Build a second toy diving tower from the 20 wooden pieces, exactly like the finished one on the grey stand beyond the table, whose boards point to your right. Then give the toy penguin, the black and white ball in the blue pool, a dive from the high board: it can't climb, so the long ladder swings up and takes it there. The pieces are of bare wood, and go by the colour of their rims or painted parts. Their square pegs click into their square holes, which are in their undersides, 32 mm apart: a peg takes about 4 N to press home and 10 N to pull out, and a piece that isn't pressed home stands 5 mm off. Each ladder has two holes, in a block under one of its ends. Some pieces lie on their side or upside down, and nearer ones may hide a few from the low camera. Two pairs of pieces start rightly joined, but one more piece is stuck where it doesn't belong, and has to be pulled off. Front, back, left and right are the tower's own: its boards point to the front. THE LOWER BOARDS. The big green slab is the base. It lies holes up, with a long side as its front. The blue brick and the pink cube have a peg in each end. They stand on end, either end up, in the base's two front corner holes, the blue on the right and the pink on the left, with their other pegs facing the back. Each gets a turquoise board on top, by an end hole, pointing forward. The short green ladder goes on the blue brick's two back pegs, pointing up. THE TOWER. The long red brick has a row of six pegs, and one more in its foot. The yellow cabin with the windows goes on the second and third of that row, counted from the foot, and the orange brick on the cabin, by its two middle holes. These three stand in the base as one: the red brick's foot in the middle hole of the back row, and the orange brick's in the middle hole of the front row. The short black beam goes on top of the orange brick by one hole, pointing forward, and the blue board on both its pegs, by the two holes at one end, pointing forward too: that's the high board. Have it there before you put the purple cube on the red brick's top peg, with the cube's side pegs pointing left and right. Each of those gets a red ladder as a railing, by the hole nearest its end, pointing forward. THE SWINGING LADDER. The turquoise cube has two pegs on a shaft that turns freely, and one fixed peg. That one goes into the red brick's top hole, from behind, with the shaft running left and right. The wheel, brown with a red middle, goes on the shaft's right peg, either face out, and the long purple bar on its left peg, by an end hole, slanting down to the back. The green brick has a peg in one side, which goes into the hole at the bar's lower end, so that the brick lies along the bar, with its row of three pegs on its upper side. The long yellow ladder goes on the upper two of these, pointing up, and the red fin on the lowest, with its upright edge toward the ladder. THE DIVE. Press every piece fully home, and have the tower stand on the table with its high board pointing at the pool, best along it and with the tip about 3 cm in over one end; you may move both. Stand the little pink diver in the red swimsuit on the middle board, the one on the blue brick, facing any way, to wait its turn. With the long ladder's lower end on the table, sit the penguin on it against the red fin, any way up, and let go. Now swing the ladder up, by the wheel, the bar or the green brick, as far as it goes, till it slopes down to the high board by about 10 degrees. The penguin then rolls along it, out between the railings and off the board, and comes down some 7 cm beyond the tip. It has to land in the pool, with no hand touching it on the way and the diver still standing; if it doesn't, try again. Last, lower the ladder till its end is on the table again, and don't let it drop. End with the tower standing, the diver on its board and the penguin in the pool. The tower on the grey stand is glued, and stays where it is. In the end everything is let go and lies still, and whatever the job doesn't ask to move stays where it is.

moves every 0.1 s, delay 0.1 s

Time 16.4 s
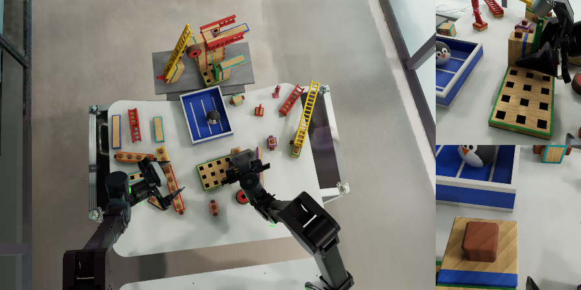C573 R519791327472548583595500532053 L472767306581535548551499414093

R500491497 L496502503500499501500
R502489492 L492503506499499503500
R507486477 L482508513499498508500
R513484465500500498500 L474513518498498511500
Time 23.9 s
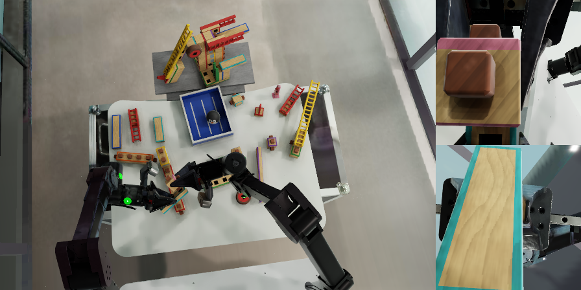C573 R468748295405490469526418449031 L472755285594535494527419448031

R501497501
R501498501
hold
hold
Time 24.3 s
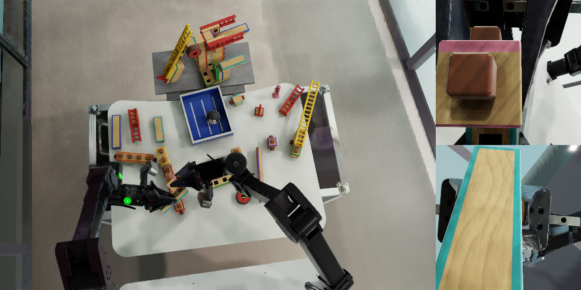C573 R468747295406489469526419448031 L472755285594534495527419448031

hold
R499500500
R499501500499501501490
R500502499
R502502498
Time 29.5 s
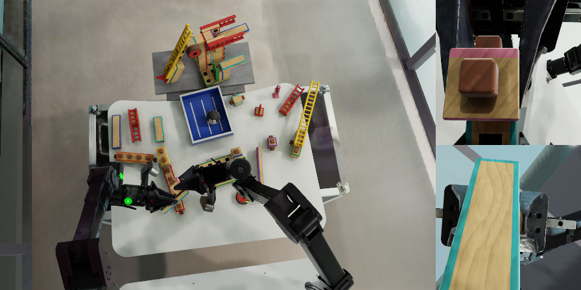C573 R470749294405487472526418448031 L473755285594535494527419448031

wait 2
R501505494500497498490 L500496503501499498490
R503509489500494497490 L499493506503498496490
R505512484500492496490 L499490508504497495490
R506515481499490496490 L499487510505496493490
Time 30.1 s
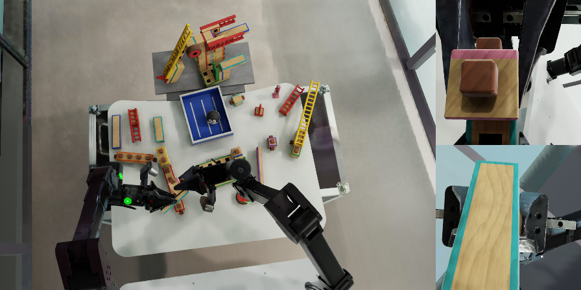C573 R470749293405487472526418449031 L472755285594534494527419448031

R506514482499490496490 L500488509504496494490
R504513484499491496490 L500489509505496494490
R502506492500495498490 L501495505503499497490
R500500500500500500490 L501501500500501500490
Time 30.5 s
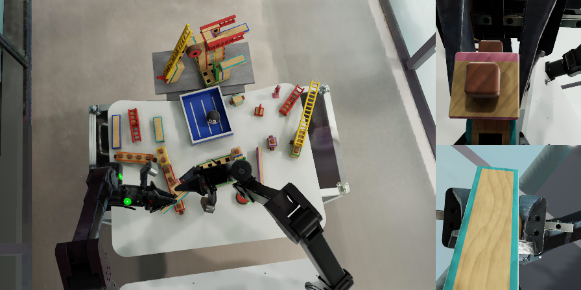C573 R471749293405487472527419448031 L473755285594534495527418449031

R500498503500502500490 L501503497499502501490
R499496506500503501490 L501506495498502503490
R499498504 L501505497499502502490
R500500502500501500490 L501503499500501501490
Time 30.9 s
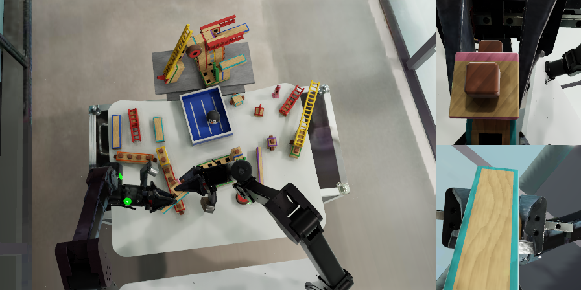C573 R471749293405487472527419448031 L473755285594534495526418449031

L501503498
L501503498
R499499503 L501503498
R499499503 L501503498
R499500502 L501503498
R500500502 L501503498
L501503498
L500503499
L500502499
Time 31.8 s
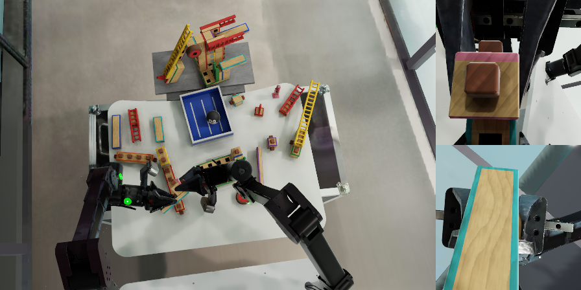C573 R471749293405487472527419448031 L473755285594534495526418448031

L500502499
L499502499
L499502499
L499502499
L500502499
L499502499
L499502499
L500502499
L500502499
hold
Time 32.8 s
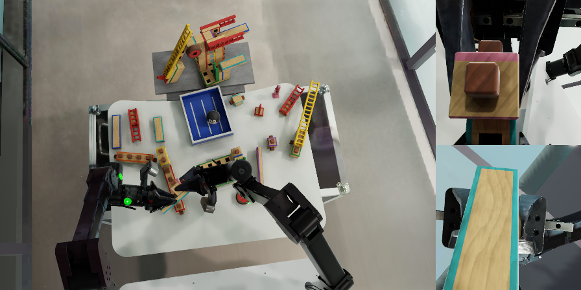C573 R471749293405487472526419448031 L473755285594534495526419448031

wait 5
L499501499500500501523
L500501499500500501523
L500499500500500500517
L502495502
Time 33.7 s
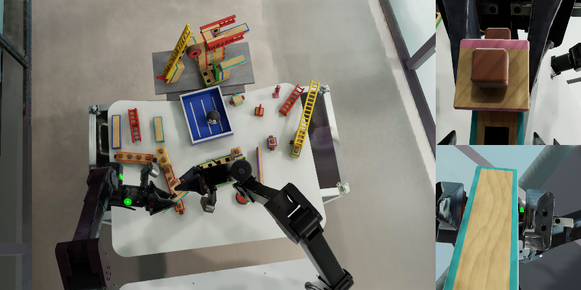C573 R471749293405487473526419448031 L472757284593537493529420448052

L502494502500499497500
L501495502500499497500
L501496501
L496496501
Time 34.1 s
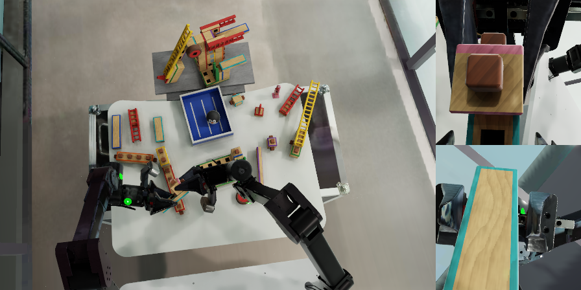C573 R471749293405487473526419448031 L472755284593536494527419448052

L491496502
L479492501
L468488500500500501500
R500495499 L464483496492500522500
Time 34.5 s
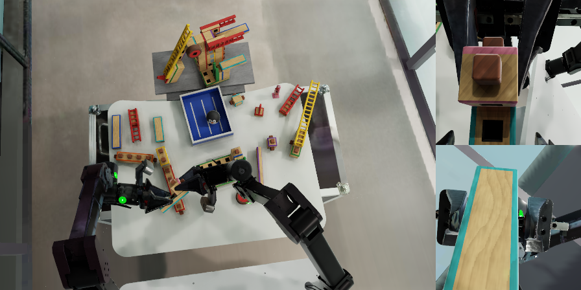C573 R471749293405487473526419448031 L466752286594534495527419448052

R500489499 L466480493485502541500
R504474501496501498490 L476491513480495547500
R508462503493502497490 L483508533477486545500
R527470514474509492490 L491529549478477542500
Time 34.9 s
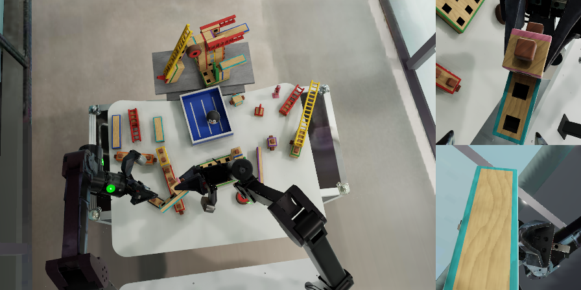C573 R472741292405487473526417450031 L457747292566574489566435463052

R544486526456516487490 L495538555481471542500
R548500540446520488490 L498544556488463542500
R542504547444522491490 L498548555495458543500
R533507558446523495490 L497543547502460536500
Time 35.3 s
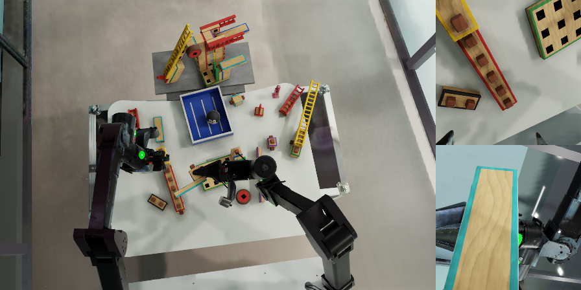C573 R489737305400492503508400500031 L458763312525596490597475503052

R526508564449522498490 L496537539506464530500
R519508569453522501490 L494525524506477518500
R516509570456522503490 L492518513504489509500
R509519568454525505490 L492508506503496504500
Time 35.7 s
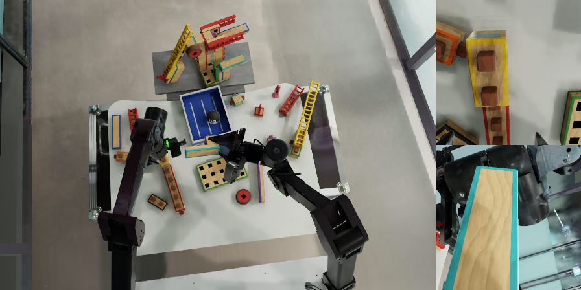C573 R497738330406502534517416551031 L460775320503600498595498530052

R504525565451528507490 L493503505502498503500
R493536545450532510490 L494499504502498503500
R484544525450534511490 L494498504502499503500
R474552493455534511490 L494499503502499503500
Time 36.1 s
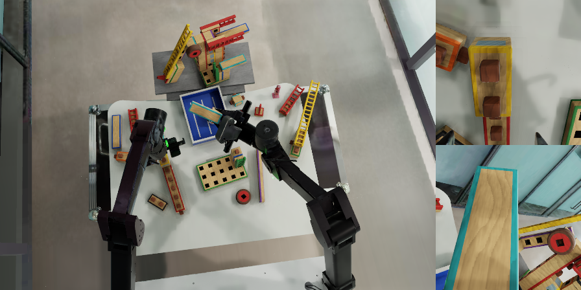C573 R496750349425522563551459575031 L459776321503600498595497532052

R474554475460535511490 L494498503502499503500
R480549458470535510490 L496498503
R487546450477534508490 L498497502
R496541445485532507490 L499498501
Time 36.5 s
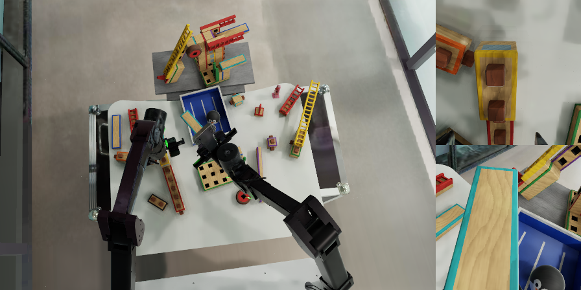C573 R487768334452544576582493556031 L458776321501600499595499532052

R502535444491530507490
R505539465496520505490
R504542486499511503490
R506534501500506502490
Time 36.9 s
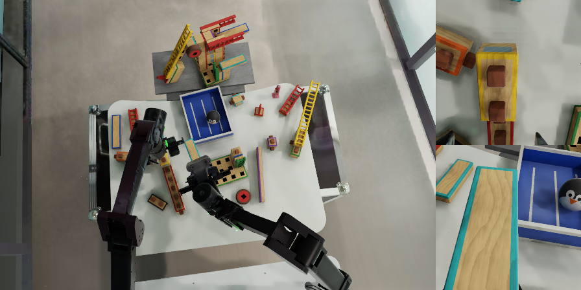C573 R486783318469549582594500535031 L458776322501600500595499532052

R504520503501504501490
R501505503
hold
R500498501
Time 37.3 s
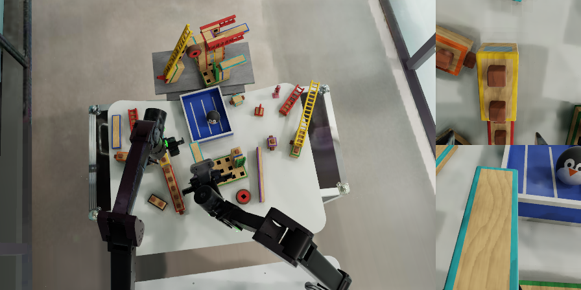C573 R488789319472548583595501532031 L458776322501600500595499532052

hold
hold
hold
hold
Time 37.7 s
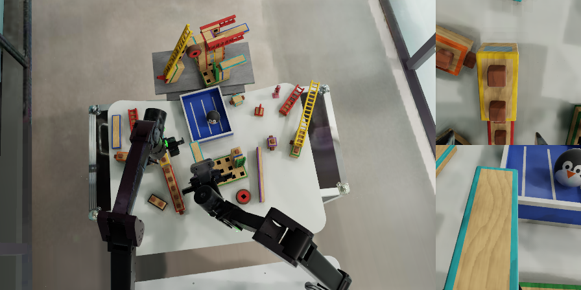C573 R488788319472548583595501531031 L458776322501600500595499532052

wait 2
R500504499
R501507498501499500490
R501508497
R501507498
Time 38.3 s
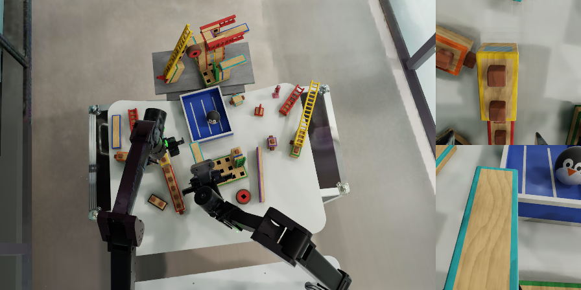C573 R488790319472547584595501531031 L458776322501600500595499532052

R500505499
R501506499499499498490
R501506499
R500506499499499499490
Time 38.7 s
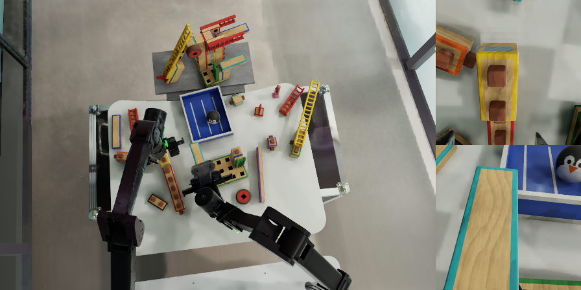C573 R488791319472546584595502531031 L458776322501600500595499532052

R500505499
R500503499
hold
hold
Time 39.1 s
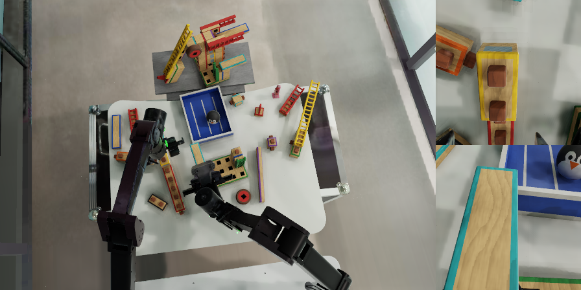C573 R488792319472547584595501531031 L458776322501600500595499532052

hold
R502509497498499497490
R503517494497498495490
R505523492495498494490
R507528490494497493490
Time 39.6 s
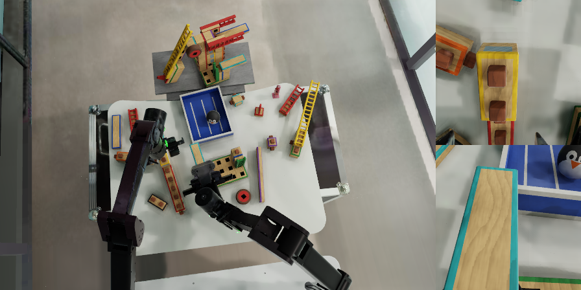C573 R488793319472547584595501532031 L458776322501600500595499532052

R507525491494497493490
R507522492494498493490
R503511496497500497490
R500500500500501500490
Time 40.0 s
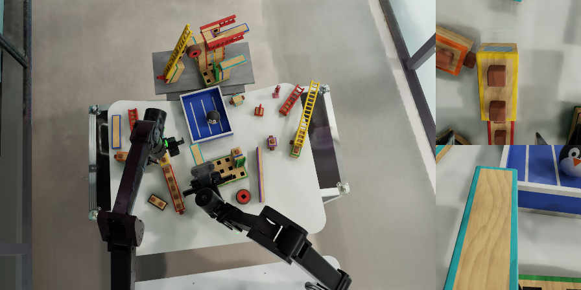C573 R488793318472546584595500532031 L458776322501600500595499532052

hold
R501503499
R501503499
R501503499
R501503499
R501503499
R501503499
R501503499
R501502499
R501502500
R500502499
R501502499
R501502500
R500502499
R500502499
R500502499
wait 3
R500501500499499500514
R500501500499499500512
R500501500500500500509
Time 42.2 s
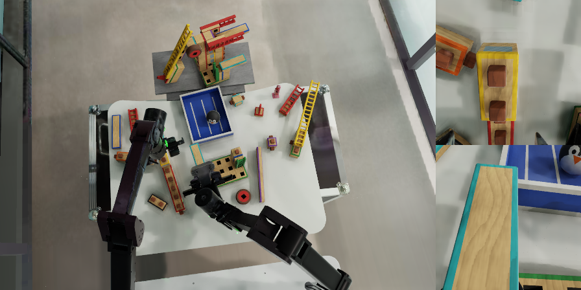C573 R488795318471548583594500533041 L458776322501600500595499532052

R501496502
R501496502
R501496502
R503493497
R504489492
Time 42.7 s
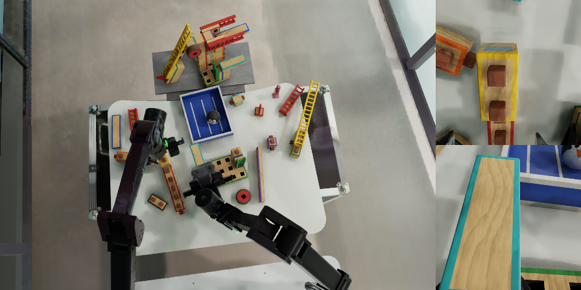C573 R489795317472548583595500532042 L458776322501600500595499532052

R508482478
R510474467
R521465477495502498500
R531461491489503495500
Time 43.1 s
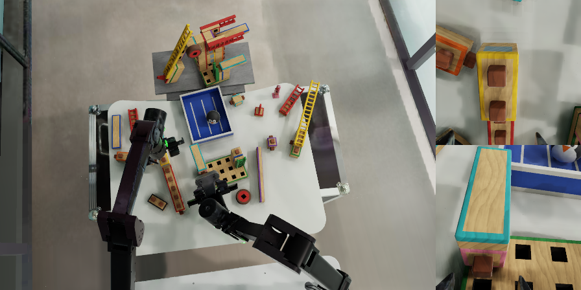C573 R493788307473551582595498533042 L458776322501600500595499532052

R515463507486503494500
R492471512486501494500
R461484502487498496513
R445492493489497498513
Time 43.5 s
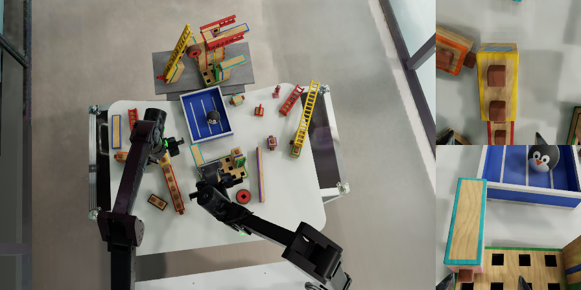C573 R492774313480563575596498528047 L458776322501600500595499532052

R440508474491497499508
R442515461492498500500
R454518463495499501500
R465517471
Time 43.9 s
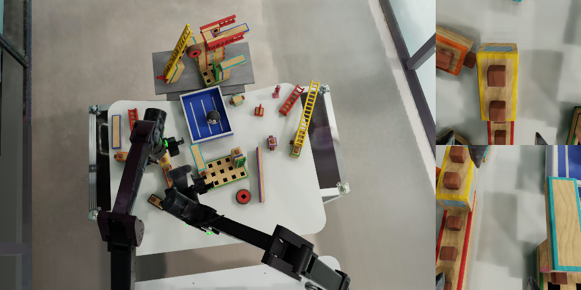C573 R469780300477571567594500533054 L458776322501600500595499532052

R481513491
R492509506
R498502509
R498497506
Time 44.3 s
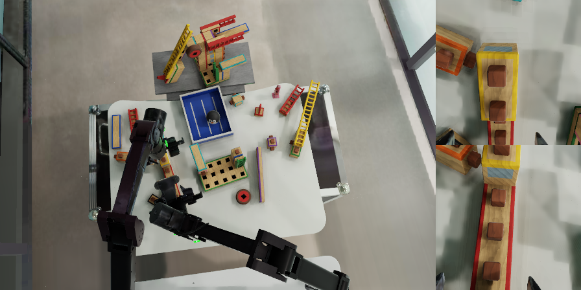C573 R466787299479572566595499532054 L458776322501600500595499532052

R497493504
R496493501
R496494501
R496494501
R497494501
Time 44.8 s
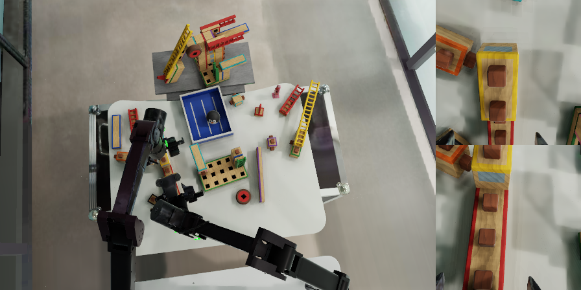C573 R466786299478571567595500531054 L458776322501600500595499532052

R498496501
R499497501
R499498500
hold
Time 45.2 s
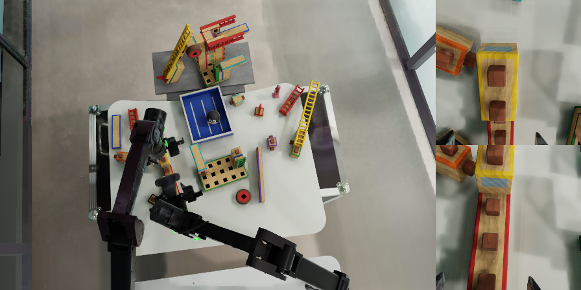C573 R465785300478571567595500531054 L458776322501600500595499532052

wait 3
R498509507 L500512501
R495519514 L501525501499501500500
R494527517 L501532502
R497530517 L501534503
R496523512 L501529502
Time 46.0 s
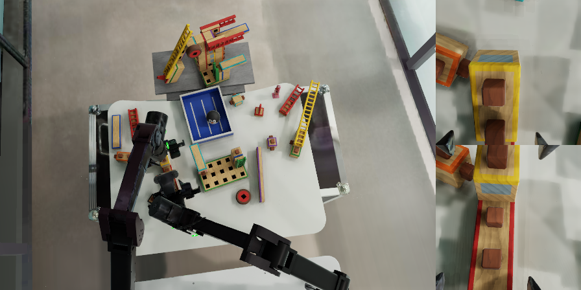C573 R463792305478570568595500530054 L458785321500600499595500532052

R496516509 L501522502
R496510502 L500512501
R498507500 L500508500
R499504498499499500461 L500504500500500500463
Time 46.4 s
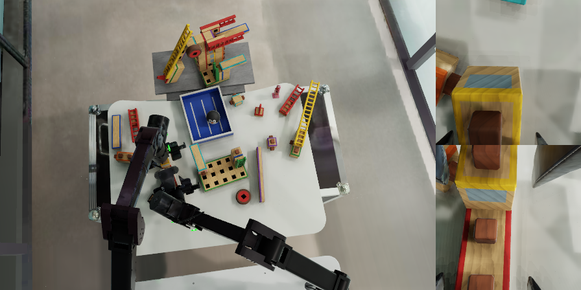C573 R462795308478570568595501530054 L458789322501600500595499532052

R499503497499498500461 L501501501500500500463
R500504497498498500474 L501501500500500500475
R500504498498499499485 L500501500499500500485
R501504497498499499485 L500501500499500500485
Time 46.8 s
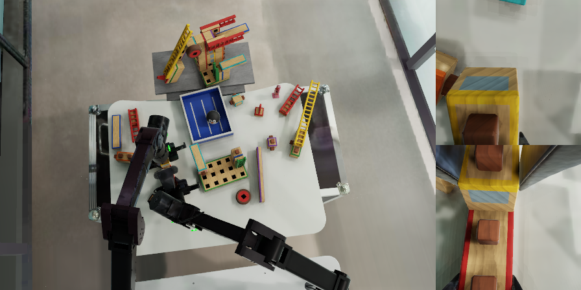C573 R462795308477570568595501531032 L458790322501600500595499532031

R501504497498499499485 L500501500500500500485
R501506497 L500502499
R501505497 L500502500
R501504498
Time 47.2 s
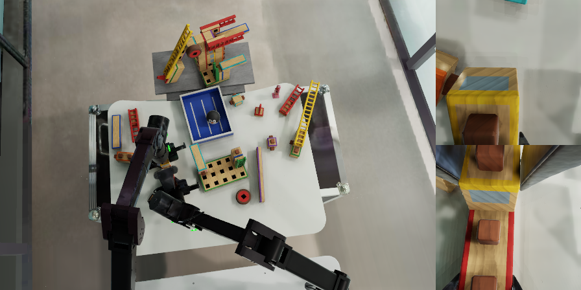C573 R462795307477570568595501531032 L458790322501600500595499532031

R501504498
R501503498
R501503498
R501503499
R501503499
R501503499
R501502499
R501502499
R501502499
R501502499
R501502499
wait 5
R508519491495498495490
R515537483490496490490 L500500500
R521548476486495487490 L500498500
R528560468481494483490 L500496501
R532566463478493482490 L501494502501500500490
R537573458476493481490 L501492503502500500490
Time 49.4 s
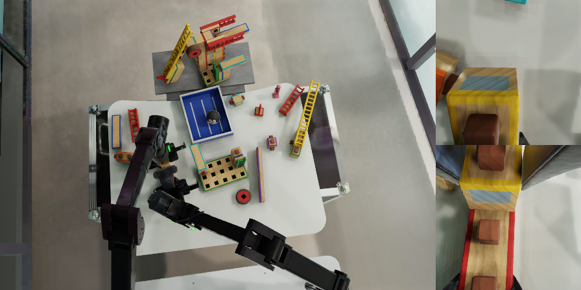C573 R462795307477571567595500532032 L458790322501600500595499532031

R536571459477493481490 L501489504
R535567460478493482490 L501488505503500499490
R534567459478493482490 L501486505504500499490
R534567460478493482490 L501485506504500499490
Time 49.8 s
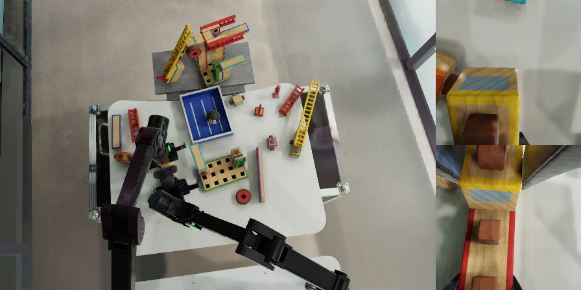C573 R462795307477571566595501532032 L458790322501600500595499532031

R535567460478493482490 L501484507504500499490
R534567459478493482490 L501483507504500499490
R534567460478493482490 L501482507505500499490
R535567460478493482490 L501481507505500500490
R534567460478493482490 L501482507505500500490
R534567460478493482490 L501482507505500499490
R535567460478493482490 L502482507505500499490
R535567460478493482490 L501482507505500499490
R534567460478493482490 L501482507505500499490
R534567460478493482490 L501484506504500499490
R534567460478493482490 L501486506504500499490
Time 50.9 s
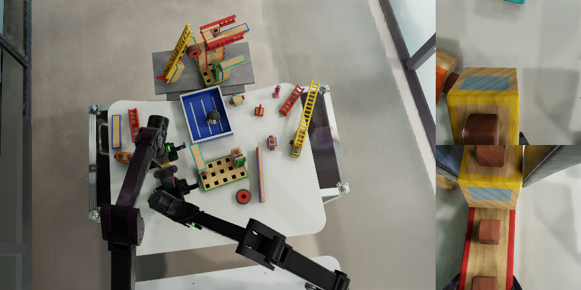C573 R462795307477571566595501532032 L458783324502600507595496532031

R534567460478493482490 L500506499
R534567459478493482490 L498519487492500502490
R534567459478493481490 L498514489493500501490
R534567460478493481490 L499506495497500501490
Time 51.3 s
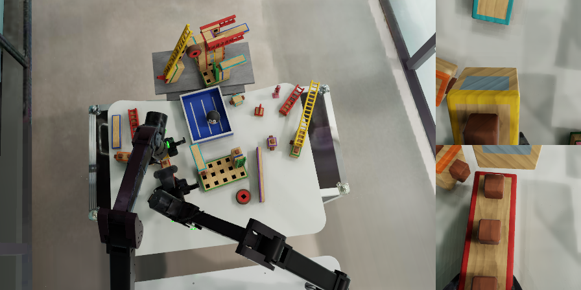C573 R462795307477571566595501532032 L458784325502600506595496532031

R535567460478493482490 L500502498
R534567460478493482490
R534567460478493482490
R534567460478493482490
R534567460478493482490
R520542474486495489490 L499495495497500501490
R506517489494498496490 L498488490493500501490
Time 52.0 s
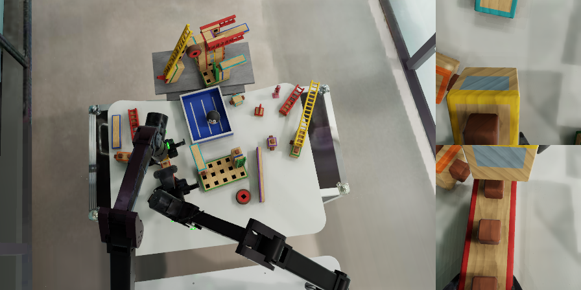C573 R462795307477572566595501532032 L458784324502600505595497532031

R502508495498499499490 L498490491494500501490
R498499500501500501490 L498496494497500501490
R499499501502501501490 L499500497
R499496502502501501490
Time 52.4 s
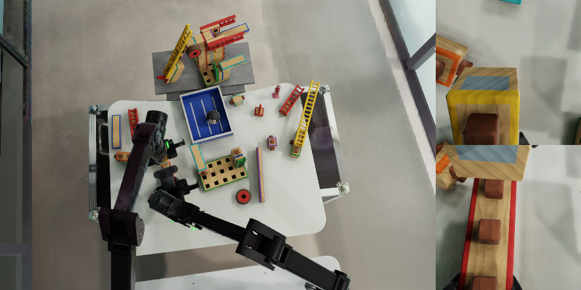C573 R462795307477571566595501532032 L458781322500600500595500532031

R499498501
hold
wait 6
R499499501501501501523
R499499501501501501523
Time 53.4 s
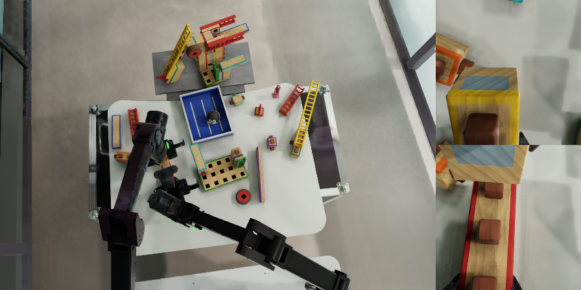C573 R462796307477572566595501532036 L458781322500600500595500532031

R498497501502501501517
R495490505503501504500
R495489506503501504500
R497491505503501503500
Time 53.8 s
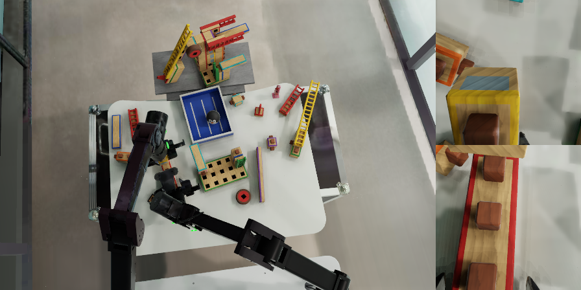C573 R462797306477572566595500532053 L458781322500600500595500532031

R499493504
R502491499500500500500
R504489493
R509479482
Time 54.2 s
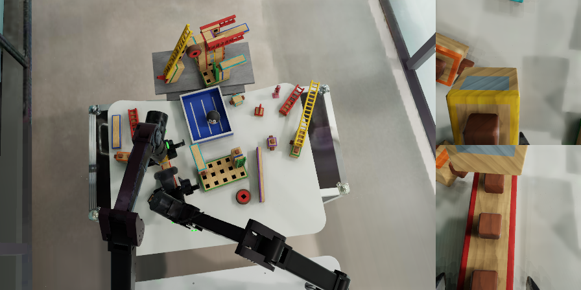C573 R463794306477571567595501532053 L458781322500600500595500532031

R512472473
R527466494498503498500
R542465521497506498500
R556471540496508497500
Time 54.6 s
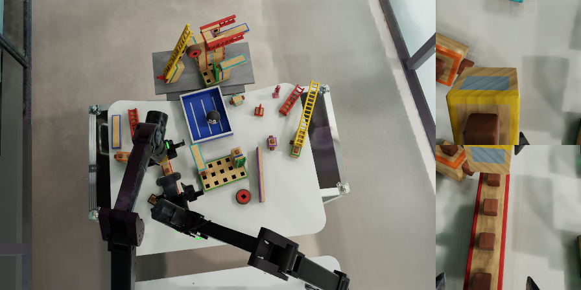C573 R470781303479572566596501530053 L458781322500600500595500532031

R559476543496508496500
R556480537495506496500 L500495500
R553482534495505497500 L500490500
R553485538495506498500 L504482494
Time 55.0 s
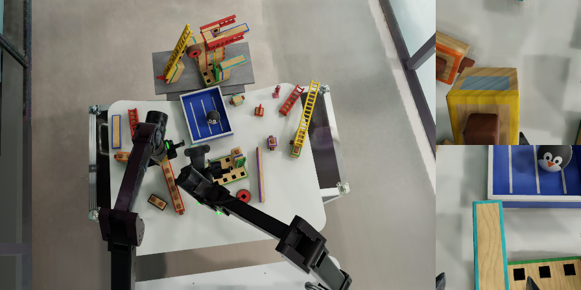C573 R493771320489575566599500517053 L458780321500600499595500532031

R553488542495507498500 L509477488
R551495545495507498500 L515481476
R548499547495507499500 L519489467
R546510547495508500500 L518499462
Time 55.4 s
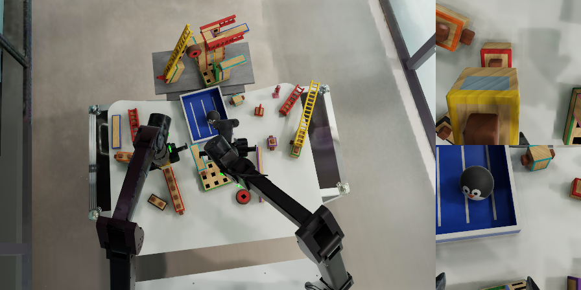C573 R514765339498577564600500504053 L462773312500600498595501531031

R545522545494508500500 L517503463
R544534541494508500500 L513509463
R544539539495509501500 L510513462
R535539532496507501500 L506521473
